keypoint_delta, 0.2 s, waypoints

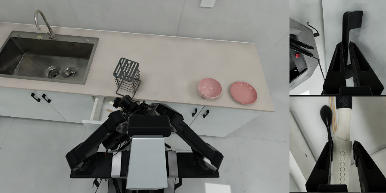R -116 1011 454, -47 79 40, 50 -14 85, 27. L -186 1116 324, -17 81 55, 7 -55 83, 8. Camera 988, 2 88 48, 100 -2 0

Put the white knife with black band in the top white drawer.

R479527508516497526491505479 L499502501500507489501497503
